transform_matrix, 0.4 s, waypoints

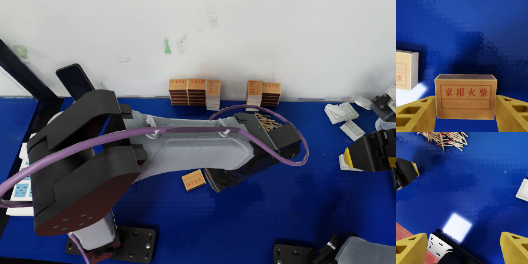R 192 -269 157, 11 49 -86, 28 -85 -45, 64. L 183 -19 31, 18 17 -97, 60 -80 -3, 49. Camera -12 -13 619, 45 11 -89, 11 -99 -7
right matrix: 0.953 0.281 0.112 0.192 0.193 -0.850 0.490 -0.269 0.233 -0.445 -0.864 0.157; gripper: 0.064
left matrix: 0.778 0.602 0.179 0.183 0.579 -0.798 0.168 -0.019 0.244 -0.027 -0.969 0.031; gripper: 0.049

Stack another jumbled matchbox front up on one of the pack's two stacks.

right matrix: 0.953 0.281 0.112 0.192 0.193 -0.850 0.490 -0.269 0.233 -0.446 -0.864 0.157
left matrix: 0.959 0.238 0.157 0.200 0.231 -0.971 0.062 0.081 0.167 -0.023 -0.986 0.076; gripper: 0.041
